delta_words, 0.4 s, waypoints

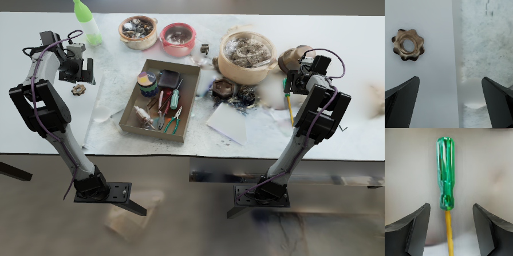R 469 794 620, 7 75 65, 99 1 -12, 59. L -486 731 622, 4 87 49, 100 1 -10, 86. Camera 845, 0 89 46, 100 0 0

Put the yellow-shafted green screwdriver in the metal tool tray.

R left 3 down 31 away 3 tipnear 1 open 1 L left 48 up 7 away 11 tipnear 1 cw 2 tipright 1 open 1
